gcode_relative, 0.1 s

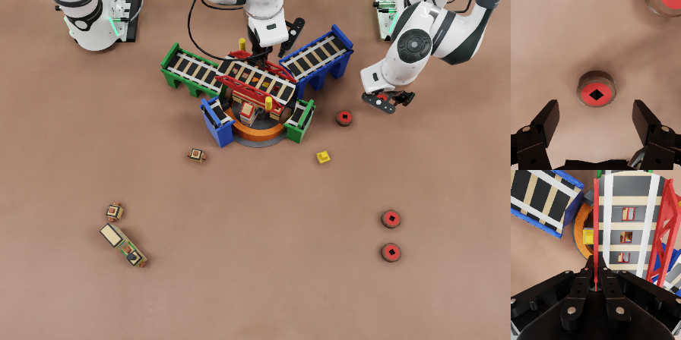R 244 28 195, -1 0 -100, 89 -46 -1, 6. L 274 397 58, -22 14 -97, -55 -84 1, 76. Camera 859 22 1059, -33 -1 -94, 0 100 -1

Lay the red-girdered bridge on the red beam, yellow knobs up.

T1 G91 G1 X0.3 Y0.1 Z0.1 A0.0 B0.0 C0.0 S0.1
T2 G91 G1 X0.0 Y0.0 Z0.0 A0.0 B0.0 C0.0 S75.7
